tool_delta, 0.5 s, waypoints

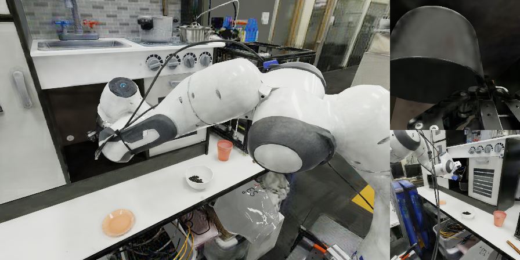R -329 431 694, -45 75 48, -72 1 -69, 4. Camera 626, 2 48 88, 100 -4 0

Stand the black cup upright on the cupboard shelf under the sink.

R466485555499500499496
